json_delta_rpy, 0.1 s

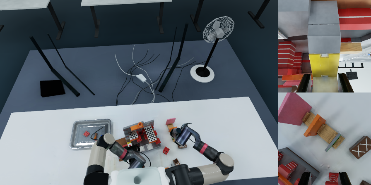R 342 -317 167, 34 0 -94, -66 -71 -24, 40. L 306 46 103, 72 19 -67, -26 97 0, 40. Camera -96 -14 1426, 57 -3 -82, -8 -100 -2

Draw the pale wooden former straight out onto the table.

{"right": {"grip": 0.81}, "left": {"position": {"x": -16.4, "y": -3.8, "z": 10.3}, "rotation": {"roll": -0.5, "pitch": 0.6, "yaw": 0.5}, "grip": 0.98}}
